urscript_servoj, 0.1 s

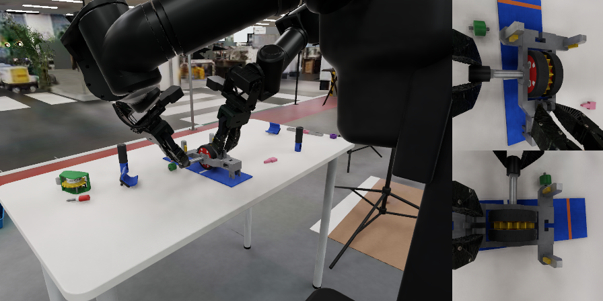R joints -88 -20 117 -113 -143 -20 -72, 397 11 77, 37 -3 -93, -6 -100 1, 25. L joints -61 47 -77 -87 21 21 -57, 464 119 52, -5 -54 -84, -100 7 1, 24. Camera -232 644 403, 65 -68 -34, -72 -70 0
servoj([-1.5338, -0.3408, 2.0478, -1.9756, -2.5025, -0.3573, -1.2519]) # right
rq_move(189) # right
servoj([-1.0620, 0.8145, -1.3419, -1.5192, 0.3637, 0.3681, -0.9917]) # left
rq_move(191) # left

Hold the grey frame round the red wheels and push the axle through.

rq_move(255) # right
servoj([-1.0660, 0.7921, -1.3422, -1.5207, 0.3661, 0.3899, -0.9886]) # left
rq_move(255) # left
